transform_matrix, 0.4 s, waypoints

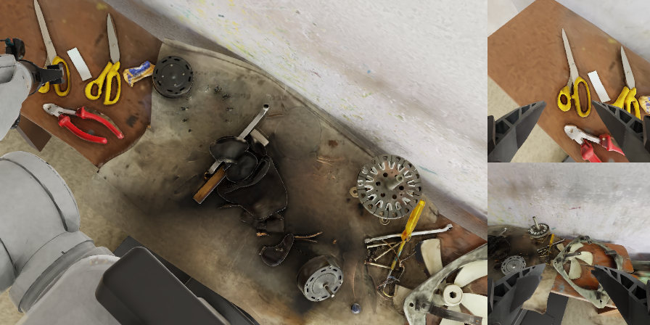R 241 -406 255, 74 31 -60, 37 -93 -3, 79. L 149 619 68, 27 32 -91, 76 -65 0, 77. Camera 114 -28 1313, 16 15 -98, 68 -73 0
right matrix: 0.568 0.369 0.736 0.241 0.200 -0.929 0.311 -0.406 0.798 -0.030 -0.602 0.255; gripper: 0.079
left matrix: 0.590 0.760 0.273 0.149 0.691 -0.650 0.317 0.619 0.418 0.002 -0.908 0.068; gripper: 0.077

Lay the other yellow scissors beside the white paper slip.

left matrix: 0.592 0.758 0.273 0.148 0.689 -0.652 0.317 0.618 0.418 0.000 -0.908 0.075; gripper: 0.079
